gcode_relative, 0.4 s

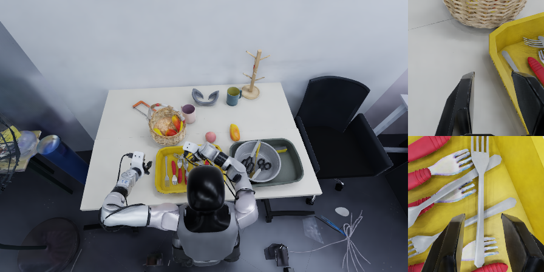R 346 55 58, 22 43 -87, 92 -40 4, 30. L 306 272 120, 78 -25 -57, -29 -96 1, 33. Camera -191 19 1071, 55 -2 -83, -4 -100 0

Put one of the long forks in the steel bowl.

T1 G91 G1 X0.0 Y0.6 Z-0.3 A0.0 B0.0 C0.0 S29.9
T2 G91 G1 X0.0 Y0.0 Z0.0 A0.0 B0.0 C0.0 S31.8
